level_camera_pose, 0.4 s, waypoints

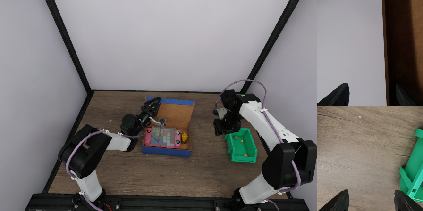R 317 649 419, -1 100 7, 98 0 19, 42. L 7 537 524, 63 -30 72, 3 93 36, 41. Camera 804, 1 73 68, 100 -1 0
R579662355499600507598500519042 L502634381563470572503593536041

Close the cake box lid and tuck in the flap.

L504638383564475573501595532042
